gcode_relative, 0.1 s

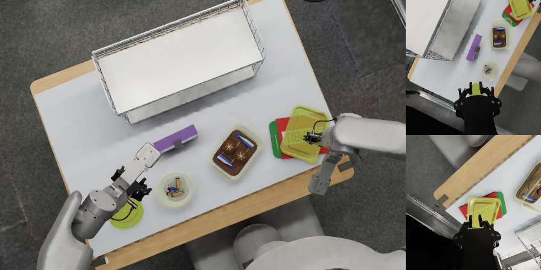R 241 -236 61, 1 3 -100, 59 81 3, 19. L 332 240 192, 17 -30 -94, -88 -48 0, 21. Camera 285 88 1378, 7 -3 -100, -38 -92 0

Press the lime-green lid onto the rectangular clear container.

T1 G91 G1 X-0.4 Y-2.7 Z-0.1 A0.1 B0.1 C-0.8 S19.9
T2 G91 G1 X0.0 Y0.0 Z0.0 A0.0 B0.0 C0.0 S19.6
